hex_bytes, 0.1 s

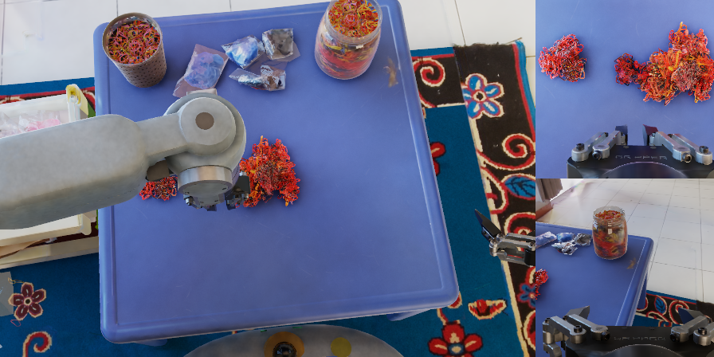R 338 804 222, -30 58 76, 93 1 36, 104. L -71 892 230, 0 100 0, 99 0 10, 19. Camera 994, 0 96 30, 100 0 0

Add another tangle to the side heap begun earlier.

8008008008008008000008018658048008008007F0
